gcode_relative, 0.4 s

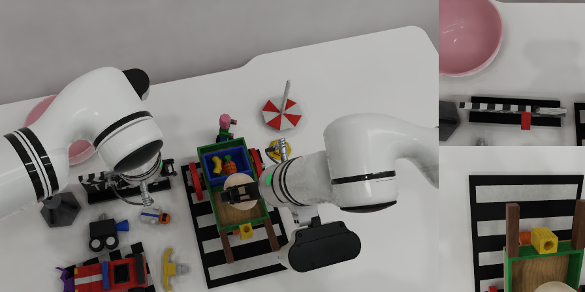R 363 -37 126, 36 21 -91, -5 98 20, 49. L 414 106 145, 26 1 -96, 1 -100 0, 11. Camera 111 68 804, 45 -11 -89, -25 -97 0

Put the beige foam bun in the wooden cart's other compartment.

T1 G91 G1 X-1.1 Y2.3 Z-1.4 A0.0 B0.0 C0.0 S5.9
T2 G91 G1 X0.0 Y0.0 Z0.0 A0.0 B0.0 C0.0 S11.3
